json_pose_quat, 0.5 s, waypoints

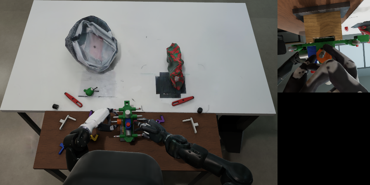R 447 -11 100, 51 72 46, 69 -3 -73, 31, tips -75 87 152, -81 138 161, -83 101 130, -110 121 131, -96 103 84. L 440 65 107, 5 -95 -30, 99 2 10, 30, tips 65 96 155, 69 148 160, 74 111 130, 101 133 132, 88 112 84. Camera 28 -40 1102, 49 2 -87, 5 -100 1
{"right": {"position": [0.447, -0.011, 0.100], "rotation": [0.698, -0.520, 0.001, -0.493], "gripper": 0.031, "thumb": [-0.075, 0.087, 0.152], "index": [-0.081, 0.138, 0.161], "middle": [-0.083, 0.101, 0.130], "ring": [-0.110, 0.121, 0.131], "little": [-0.096, 0.103, 0.084]}, "left": {"position": [0.440, 0.065, 0.107], "rotation": [0.450, 0.585, 0.556, -0.384], "gripper": 0.030, "thumb": [0.065, 0.096, 0.155], "index": [0.069, 0.148, 0.160], "middle": [0.074, 0.111, 0.130], "ring": [0.101, 0.133, 0.132], "little": [0.088, 0.112, 0.084]}}

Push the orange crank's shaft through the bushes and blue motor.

{"right": {"position": [0.441, -0.003, 0.103], "rotation": [0.688, -0.535, -0.035, -0.489], "gripper": 0.000}, "left": {"position": [0.437, 0.057, 0.107], "rotation": [0.444, 0.590, 0.549, -0.392], "gripper": 0.000, "thumb": [0.065, 0.095, 0.155], "index": [0.070, 0.149, 0.160]}}
